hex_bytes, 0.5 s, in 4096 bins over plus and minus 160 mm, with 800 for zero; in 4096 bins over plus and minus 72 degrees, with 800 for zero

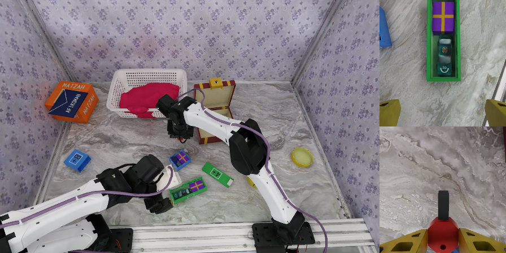R -24 789 504, -3 97 24, 100 4 -3, 25. L -69 749 249, 46 87 20, 40 0 -92, 73. Camera 848, 2 82 57, 100 -2 0

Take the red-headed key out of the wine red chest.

7FA8088088028057FED88800800800800800800382
